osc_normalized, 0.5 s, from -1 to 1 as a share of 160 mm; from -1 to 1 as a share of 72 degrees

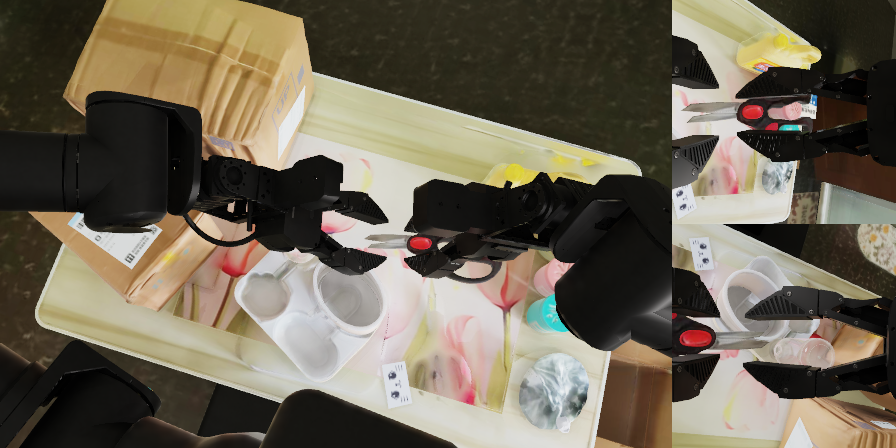R 339 -11 282, -13 41 -90, 95 31 0, 36. L 327 44 282, 20 -69 -69, -96 -27 -1, 45. Camera 149 34 1055, 23 8 -97, 34 -94 0

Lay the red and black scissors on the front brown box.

[0.001, -0.003, 0.001, 0.000, 0.000, 0.000, 1.00, 0.016, -0.053, -0.058, 0.000, 0.001, 0.002, 1.00]
